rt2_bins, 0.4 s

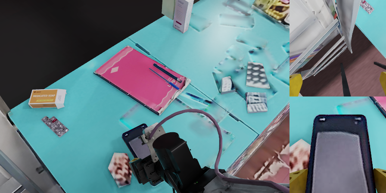R 374 -68 50, 67 36 -65, 47 -88 -1, 78. L 273 351 307, 43 -1 -90, -1 -100 1, 94. Camera 68 -33 698, 61 -4 -79, -7 -100 0

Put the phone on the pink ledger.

0 172 126 139 126 125 140 73 128 128 128 128 128 128 0
